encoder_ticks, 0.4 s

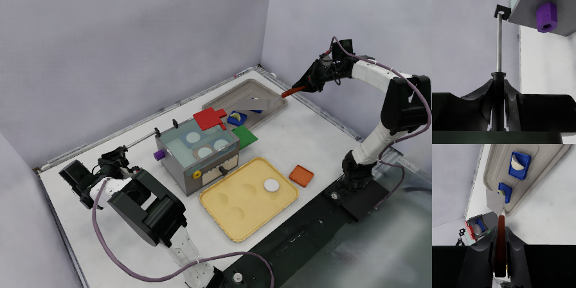R joints -27 80 62 -28 -31 45, 362 -372 210, 77 19 -61, -50 -42 -76, 12. L joints 18 114 74 -2 78 115, 497 305 180, 46 -88 -14, -31 -1 -95, 18. Camera -154 415 903, 52 -39 -76, -61 -80 0
1743,2961,2753,1732,1690,2558,12,2251,3349,2894,2030,2935,3355,18

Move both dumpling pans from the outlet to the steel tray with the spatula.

1804,3156,2888,1849,1607,2532,0,2243,3354,2894,2030,2936,3355,0
